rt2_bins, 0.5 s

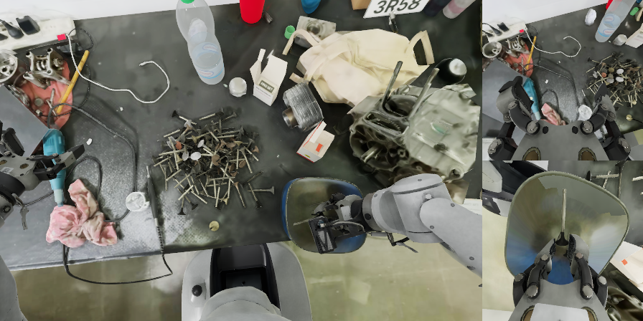R 238 -228 109, -6 43 -90, 98 19 3, 23. L 457 348 264, 79 -20 -58, -26 -97 -2, 121. Camera 289 -30 755, 17 -1 -99, -10 -99 -1

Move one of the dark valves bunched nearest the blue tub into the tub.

0 132 130 79 127 126 130 255 128 128 128 128 128 128 0
